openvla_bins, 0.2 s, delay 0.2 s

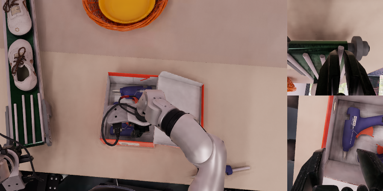R -29 91 911, -28 44 85, -8 -90 44, 42. L -360 154 921, -9 -14 99, -98 20 -6, 6. Camera 1002, 0 -32 -95

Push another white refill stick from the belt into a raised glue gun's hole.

128 130 133 127 130 128 133 129 129 128 128 128 128 57
